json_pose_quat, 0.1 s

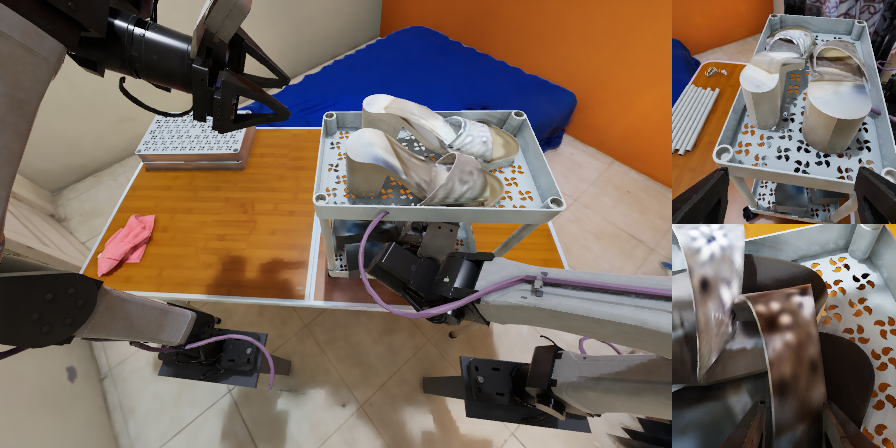R 222 -121 93, 72 -14 -68, -21 -98 -2, 28. L 269 127 418, 17 -88 -45, -98 -19 1, 64. Camera -28 11 620, 50 10 -86, 11 -99 -5
{"right": {"position": [0.222, -0.121, 0.093], "rotation": [0.033, 0.910, -0.099, 0.402], "gripper": 0.028}, "left": {"position": [0.269, 0.127, 0.418], "rotation": [0.337, 0.660, -0.538, 0.403], "gripper": 0.064}}

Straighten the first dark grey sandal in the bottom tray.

{"right": {"gripper": 0.018}, "left": {"position": [0.266, 0.129, 0.427], "rotation": [0.342, 0.653, -0.534, 0.414], "gripper": 0.065}}
